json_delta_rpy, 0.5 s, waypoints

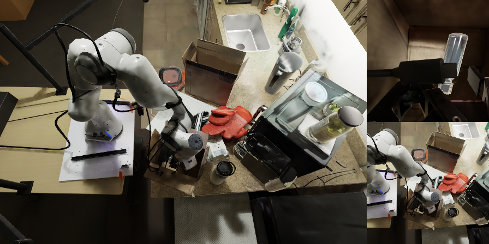R 353 -226 90, -33 10 -94, 32 95 -1, 53. Camera 390 -531 1128, 4 45 -89, 100 -9 0

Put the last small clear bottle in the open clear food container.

{"arm": {"position": {"x": -0.2, "y": 8.2, "z": -67.6}, "rotation": {"roll": 0.6, "pitch": -1.6, "yaw": 0.2}}}
